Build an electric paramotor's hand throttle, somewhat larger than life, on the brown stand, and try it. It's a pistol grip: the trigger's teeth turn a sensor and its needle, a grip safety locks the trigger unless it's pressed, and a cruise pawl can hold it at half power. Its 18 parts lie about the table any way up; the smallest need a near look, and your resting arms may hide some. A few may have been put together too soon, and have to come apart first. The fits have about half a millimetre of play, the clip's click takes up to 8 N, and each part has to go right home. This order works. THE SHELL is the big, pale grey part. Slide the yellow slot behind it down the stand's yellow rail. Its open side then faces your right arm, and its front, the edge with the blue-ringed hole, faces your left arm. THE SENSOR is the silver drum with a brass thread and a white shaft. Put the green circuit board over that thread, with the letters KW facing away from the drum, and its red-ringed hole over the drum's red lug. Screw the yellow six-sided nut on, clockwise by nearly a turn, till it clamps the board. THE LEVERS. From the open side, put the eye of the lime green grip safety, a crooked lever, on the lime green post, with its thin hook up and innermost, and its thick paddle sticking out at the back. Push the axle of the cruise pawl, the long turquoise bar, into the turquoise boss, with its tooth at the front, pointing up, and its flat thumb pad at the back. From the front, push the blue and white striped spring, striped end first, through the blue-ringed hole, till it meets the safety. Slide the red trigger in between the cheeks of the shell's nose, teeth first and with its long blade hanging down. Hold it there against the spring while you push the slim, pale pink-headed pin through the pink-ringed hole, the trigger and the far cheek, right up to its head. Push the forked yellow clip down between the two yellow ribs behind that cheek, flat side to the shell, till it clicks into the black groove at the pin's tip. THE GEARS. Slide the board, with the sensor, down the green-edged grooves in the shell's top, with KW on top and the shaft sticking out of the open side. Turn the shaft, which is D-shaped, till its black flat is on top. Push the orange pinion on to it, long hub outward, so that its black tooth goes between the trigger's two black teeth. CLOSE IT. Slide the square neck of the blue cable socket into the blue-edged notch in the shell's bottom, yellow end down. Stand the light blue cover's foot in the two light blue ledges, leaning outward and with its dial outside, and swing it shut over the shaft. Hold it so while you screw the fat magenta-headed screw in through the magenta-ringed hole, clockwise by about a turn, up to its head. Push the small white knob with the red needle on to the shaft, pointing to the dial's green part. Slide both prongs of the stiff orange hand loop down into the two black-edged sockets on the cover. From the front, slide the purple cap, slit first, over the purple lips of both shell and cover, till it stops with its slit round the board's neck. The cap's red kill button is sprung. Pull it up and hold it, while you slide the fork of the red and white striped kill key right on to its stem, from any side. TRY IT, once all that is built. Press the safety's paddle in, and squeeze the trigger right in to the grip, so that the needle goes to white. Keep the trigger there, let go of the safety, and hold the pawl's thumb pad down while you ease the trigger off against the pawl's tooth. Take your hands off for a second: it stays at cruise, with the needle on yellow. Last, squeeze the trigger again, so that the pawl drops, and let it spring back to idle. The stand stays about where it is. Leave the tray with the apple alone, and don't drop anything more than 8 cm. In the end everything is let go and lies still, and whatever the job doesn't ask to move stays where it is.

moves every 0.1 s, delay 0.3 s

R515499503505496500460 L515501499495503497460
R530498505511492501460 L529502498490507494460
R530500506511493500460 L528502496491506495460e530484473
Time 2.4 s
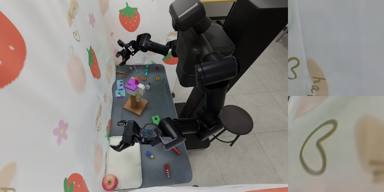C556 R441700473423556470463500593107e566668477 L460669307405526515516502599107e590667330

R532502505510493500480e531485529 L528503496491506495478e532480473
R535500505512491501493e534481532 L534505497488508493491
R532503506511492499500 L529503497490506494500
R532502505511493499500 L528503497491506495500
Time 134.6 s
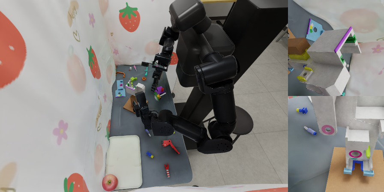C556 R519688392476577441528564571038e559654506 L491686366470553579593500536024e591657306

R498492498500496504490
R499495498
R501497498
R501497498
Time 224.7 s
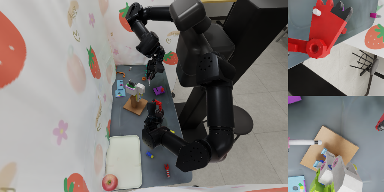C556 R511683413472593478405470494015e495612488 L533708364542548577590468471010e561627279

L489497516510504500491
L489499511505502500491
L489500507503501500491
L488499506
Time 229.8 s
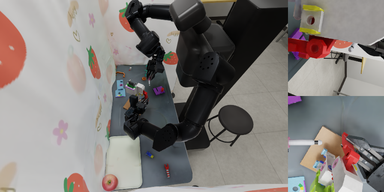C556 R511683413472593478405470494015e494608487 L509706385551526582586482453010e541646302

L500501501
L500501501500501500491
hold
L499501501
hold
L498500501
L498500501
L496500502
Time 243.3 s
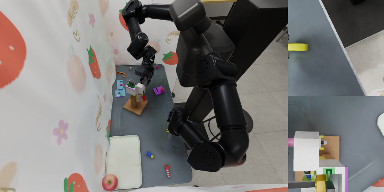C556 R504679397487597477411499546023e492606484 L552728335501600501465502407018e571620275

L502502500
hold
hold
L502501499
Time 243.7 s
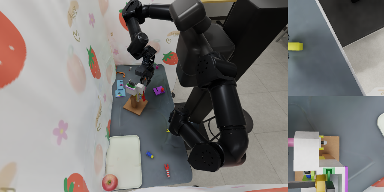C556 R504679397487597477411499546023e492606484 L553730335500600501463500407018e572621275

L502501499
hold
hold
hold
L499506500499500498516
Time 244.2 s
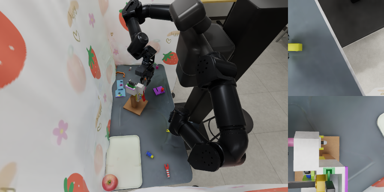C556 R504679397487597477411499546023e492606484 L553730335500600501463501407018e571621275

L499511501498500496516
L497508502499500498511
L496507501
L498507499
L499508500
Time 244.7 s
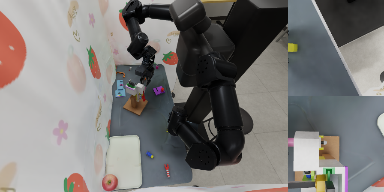C556 R504679397487597477411499546023e492606484 L554733335503600499463500407032e570624276

L501507501
L501506501
L501507501
L500506501
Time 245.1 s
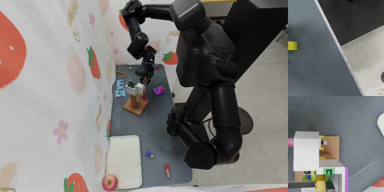C556 R504679397487597477411499546023e492606484 L553736334503600499463500407033e569625277

L500503501
hold
hold
hold
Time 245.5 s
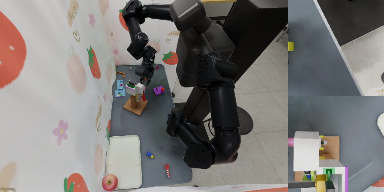C556 R504679397487597477411499546023e492606484 L553738335503600499463500407033e569627278

L500500501500500500467
L500500501500500500467
L500500500500500500479
L500500500500500500490
L500500500500500500490
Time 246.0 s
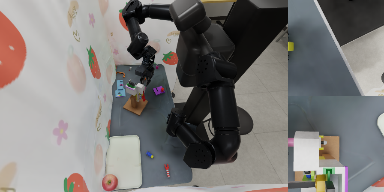C556 R504679397487597477411499546023e492606484 L553738335503600499463500407017e569627278

L500500500500500500490
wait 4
L499483501501499498490
L497466502501497496490
L486464504503494493490
L481471508505491489490
L475476509505490489490
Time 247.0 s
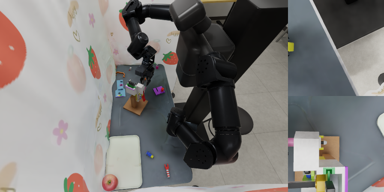C556 R504679397487597477411499546023e492606484 L554734335507600500465502406012e569626277

L474479510504490489490
L474480511504490488490
L473481511505490488490
L473481511505490488490
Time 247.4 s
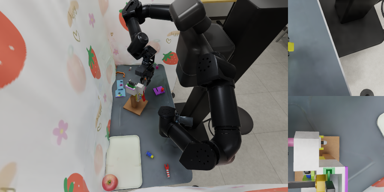C556 R504679397487597477411499546023e492606484 L550722339524597509479514403012e565623277

L474481512505489488490
L474482512505489488490
L476483512504490487490
L477483512504490487490
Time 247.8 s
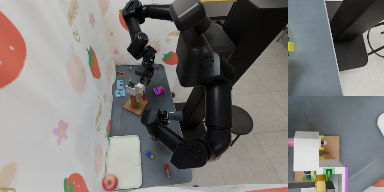C556 R504679397487597477411499546023e492606484 L541713345541589521499524403012e557626279

L477482513505490487490
L477482512505490487490
L478483512505490487490e487509511
L478483512505490487490e489509510
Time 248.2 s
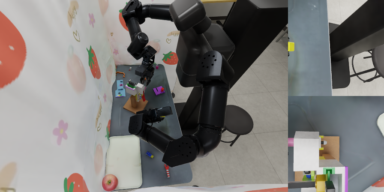C556 R504679397487597477411499546023e492606484 L532705351554577535519529406012e550628283

L478482514505490487490
L479482514505490486490
L479482514505490486490
L479483513504490487490
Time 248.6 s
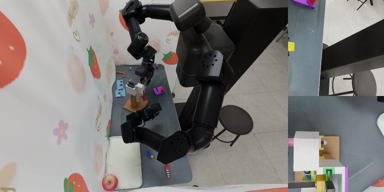C556 R504679397487597477411499546023e492606484 L524698356562561550540530413012e544631287

L478482513504490487490
L478481513505489487490
L479481514505489487490
L480482513505490486490
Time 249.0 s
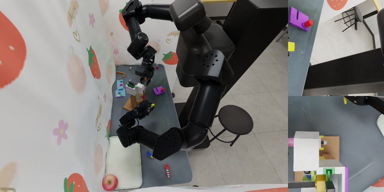C556 R504679397487597477411499546023e492606484 L515690362564544563558526423012e540633291

L480481514505490486490
L479482515505490487490
L479481516505490487490
L480483517505490488490
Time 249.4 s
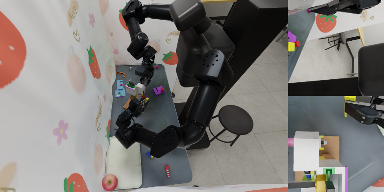C556 R504679397487597477411499546023e492606484 L506682368560525576575517436012e538634293

L484486515505492490490
L488489512504494492490
L495498512502497495490
L500503511501499498490
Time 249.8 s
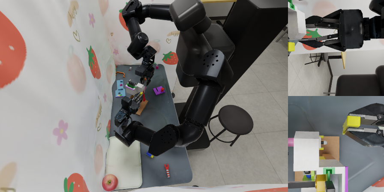C556 R504679397487597477411499546023e492606484 L498675374551509586586506449012e537635294

L502504511501499498490
L502504508
L502504507501499499490
L501503507
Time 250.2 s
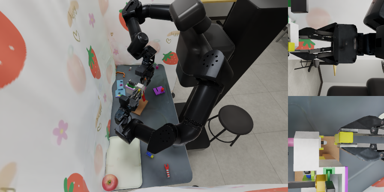C556 R504679397487597477411499546023e492606484 L496674379547503588588502453012e536636296

L501504506500499499490
L501503506
L501502504
L501500502
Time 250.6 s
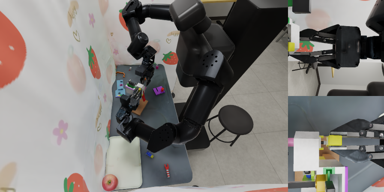C556 R504679397487597477411499546023e492606484 L497676381546501589589500454012e536638297

hold
hold
hold
L501501501501500499490
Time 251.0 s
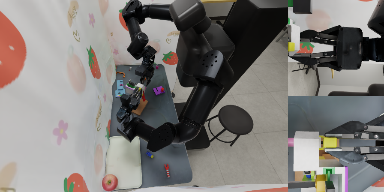C556 R504679397487597477411499546023e492606484 L497676383546501589589500454012e536638298

L501503501502500499490
L501503501
L500503500
L499502500
L499502500
hold
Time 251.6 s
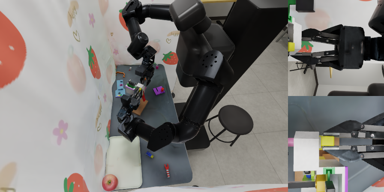C556 R504679397487597477411499546023e492606484 L497678383546500589589500454012e536639299

L499501500
L499502500
L499502500
L499502500
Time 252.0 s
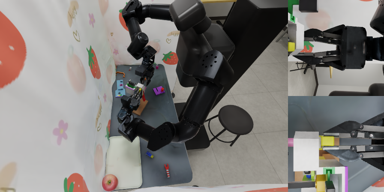C556 R504679397487597477411499546023e492606484 L497679383546499589589500454012e536640299

L499503500
L500503500
L500503500
L500503500
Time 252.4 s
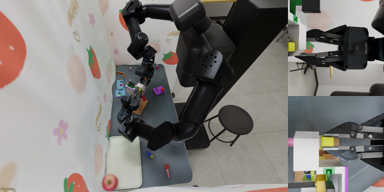C556 R504679397487597477411499546023e492606484 L497680383546499589589500454012e536641300

L500504500
L499504500
L499503500
L500503500
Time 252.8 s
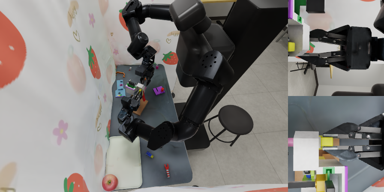C556 R504679397487597477411499546023e492606484 L497681383546499589589500454012e536641301

L500503500
L500504500
L499504500
L500503500
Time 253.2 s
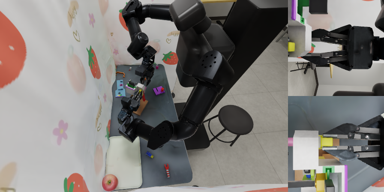C556 R504679397487597477411499546023e492606484 L497682383546499589589500454012e536642302

L500502500
hold
hold
hold
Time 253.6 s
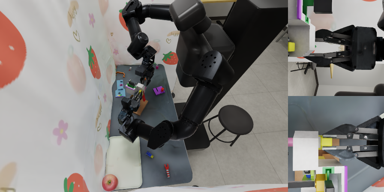C556 R504679397487597477411499546023e492606484 L497683383546499589589500454012e536643302

hold
L499501500500500500514
L499501500500500500509
R492505512503502497500 L496500493500500500506
R485510524507505494500 L494498487
R480512527508506494500 L491498485
